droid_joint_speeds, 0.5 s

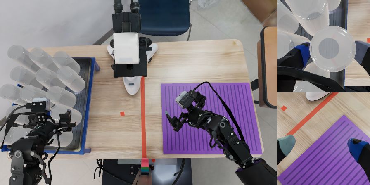R joints 5 52 -25 108 46 15 -29, 295 -124 175, 51 51 -70, 71 -70 0, 86. L joints 27 -47 -33 125 -55 8 64, 257 298 247, 64 2 -77, 2 -100 0, 60. Camera 141 -13 868, 29 4 -96, 0 -100 -5

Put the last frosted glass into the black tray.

[0.00, 0.00, 0.00, 0.00, 0.00, 0.00, 0.00, 0.13, -0.04, -0.06, -0.11, 0.05, -0.08, 0.03, 0.13, 0.23]
